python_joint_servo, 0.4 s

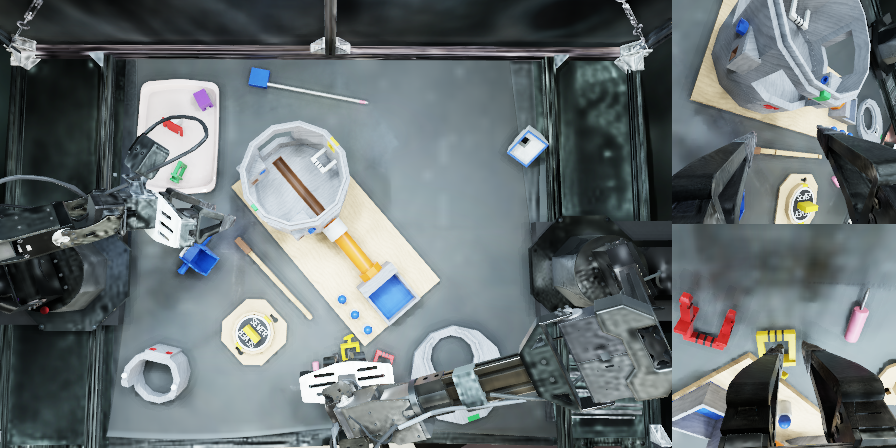R joints 23 33 -5 -8 64 -70, -154 -22 16, 14 1 -99, -12 99 0, 15. L joints 24 -33 61 -29 16 -20, 93 178 150, 16 -73 -67, -42 -67 62, 52. Camera 7 6 846, 10 -2 -99, 0 -100 2
right.servo_j([0.398, 0.572, -0.088, -0.144, 1.118, -1.221])
right.gripper.move(0.015)
left.servo_j([0.424, -0.584, 1.065, -0.511, 0.276, -0.358])
left.gripper.move(0.052)

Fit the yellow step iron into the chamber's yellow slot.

right.servo_j([0.398, 0.570, -0.083, -0.145, 1.111, -1.217])
right.gripper.move(0.000)
left.gripper.move(0.053)
